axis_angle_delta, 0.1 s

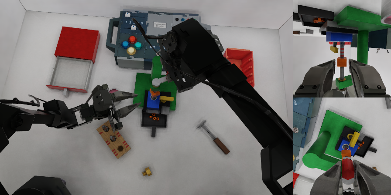R 395 -38 226, 1 1 -100, -91 -41 -1, 18. L 345 59 106, 43 -86 -27, 89 45 0, 26. Camera 154 16 774, 29 1 -96, 9 -100 1

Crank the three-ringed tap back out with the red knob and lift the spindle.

right position: -3.3 1.2 -0.4; rotation: -0.29 0.17 0.94 1.0; gripper: 0.0
left gripper: 2.7
